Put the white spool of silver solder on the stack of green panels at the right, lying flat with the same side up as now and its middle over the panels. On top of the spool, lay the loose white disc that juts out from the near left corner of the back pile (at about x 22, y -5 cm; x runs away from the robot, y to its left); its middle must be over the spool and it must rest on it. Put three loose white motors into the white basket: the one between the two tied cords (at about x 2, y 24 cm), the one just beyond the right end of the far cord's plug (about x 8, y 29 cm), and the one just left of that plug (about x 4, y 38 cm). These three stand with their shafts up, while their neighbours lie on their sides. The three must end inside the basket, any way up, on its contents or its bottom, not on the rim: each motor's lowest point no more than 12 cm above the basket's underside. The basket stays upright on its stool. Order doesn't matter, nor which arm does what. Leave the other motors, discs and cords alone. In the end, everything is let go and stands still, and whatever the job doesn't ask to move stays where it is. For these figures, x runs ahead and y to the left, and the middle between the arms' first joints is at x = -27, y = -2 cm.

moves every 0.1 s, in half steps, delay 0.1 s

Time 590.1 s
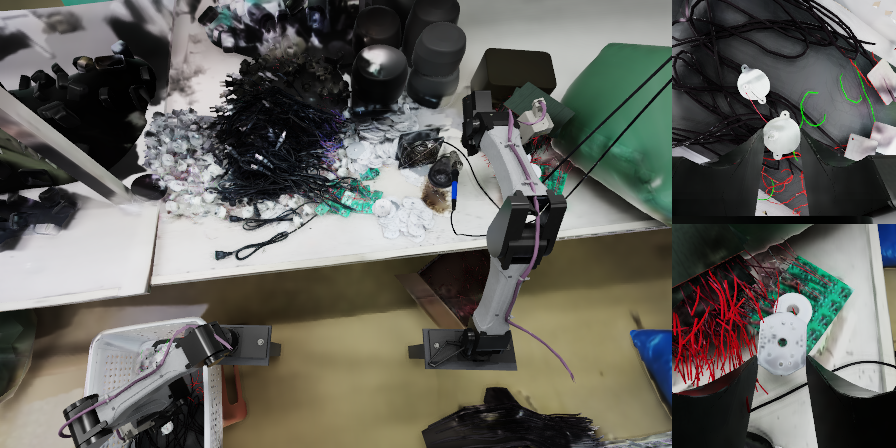C568 R620694370589544513515499401044 L362813203450575457435500576033

R518528499496510501490 L504534490500494502490
R516530499496510501490 L509534495500494500490
R514530498494510501490 L511532498
R512530498494508501490 L509530497500494500490
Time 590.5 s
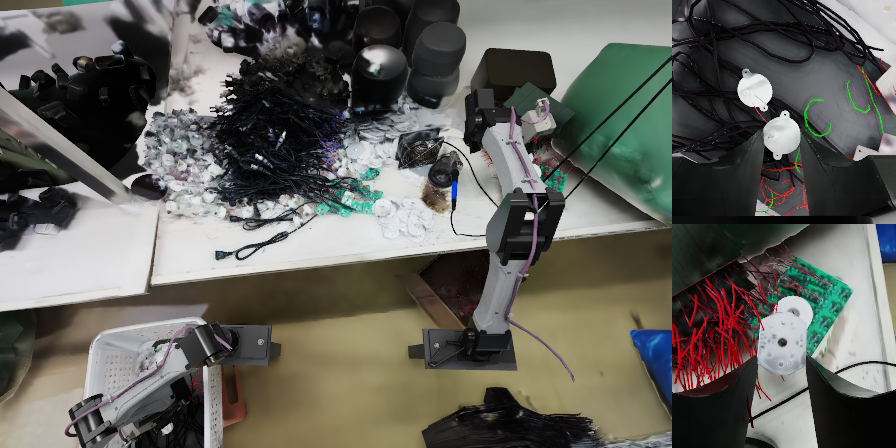C568 R622694370589545510511500401044 L361817201450574455433500574033

R514530500496508501490 L507530497
R512528498496508501490 L507526497
R511528498496506501490 L508520499
R509528497494504501490 L508516499
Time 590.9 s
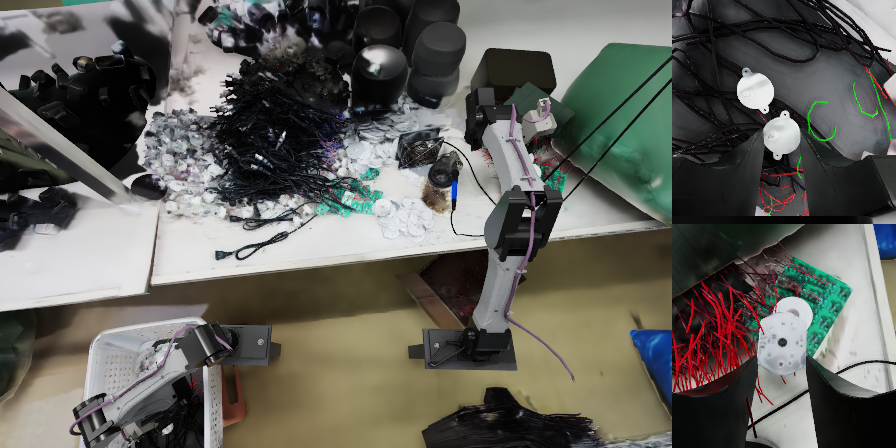C568 R623695371589545508508500400044 L361819201451574454432500573033

R507526495492502501490 L508514501
R507526493492502501490 L508514501
R507526493492502501490 L508514501
R505524493492502501490 L508512501
